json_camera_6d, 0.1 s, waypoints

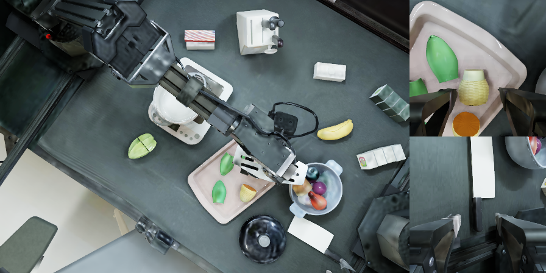R 303 306 662, 5 -57 82, 44 -73 -53, 42. L 138 81 696, 8 15 99, 95 29 -12, 49. Camera 731, -1 -10 -99
{"right": {"position": [0.303, 0.306, 0.662], "rotation": [-0.898, -0.387, -0.208, 0.436, -0.729, -0.528], "gripper": 0.042}, "left": {"position": [0.138, 0.081, 0.696], "rotation": [0.308, -0.943, 0.122, 0.948, 0.294, -0.120], "gripper": 0.049}}

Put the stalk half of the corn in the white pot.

{"right": {"position": [0.304, 0.304, 0.662], "rotation": [-0.896, -0.391, -0.209, 0.441, -0.728, -0.525], "gripper": 0.043}, "left": {"position": [0.136, 0.083, 0.698], "rotation": [0.311, -0.942, 0.125, 0.948, 0.298, -0.116], "gripper": 0.024}}
